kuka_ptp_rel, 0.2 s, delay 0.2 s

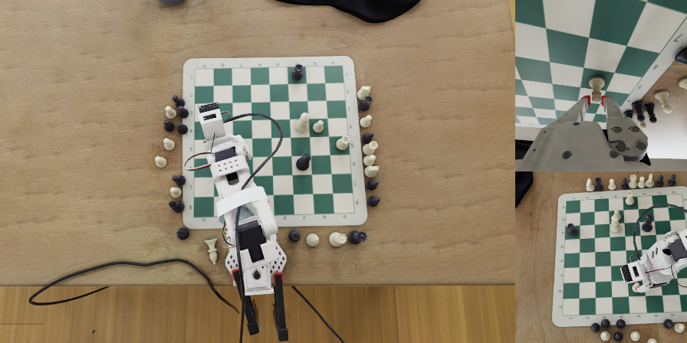R joints -14 -17 50 32 -270, 199 54 37, 42 10 -90, -19 98 2, 13. Camera 1 0 715, 20 -2 -98, -7 -100 1

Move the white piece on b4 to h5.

PTP_REL {A1 2.02, A2 -4.75, A3 -7.89, A4 13.29, A5 -2.51}
GRIP(24.1)
